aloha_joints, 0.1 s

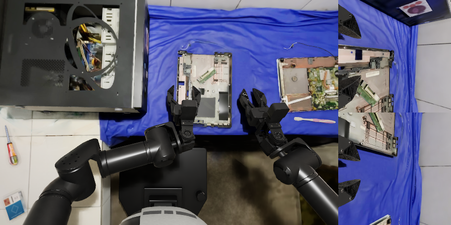R joints 11 -61 26 -106 -60 2 -23, 462 -356 54, 83 4 -56, 5 -100 1, 36. L joints -35 10 -84 -81 62 -4 70, 476 -80 57, 87 -2 -50, -3 -100 0, 74. Camera 301 -1 843, 8 -3 -100, 1 -100 3
[-0.612, 0.176, -1.463, -1.419, 1.074, -0.067, 1.226, 0.80, 0.193, -1.069, 0.457, -1.845, -1.047, 0.036, -0.395, 0.39]

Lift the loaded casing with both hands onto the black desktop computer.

[-0.612, 0.176, -1.463, -1.419, 1.074, -0.067, 1.226, 0.80, 0.054, -1.022, 0.661, -1.856, -1.032, -0.039, -0.546, 0.40]
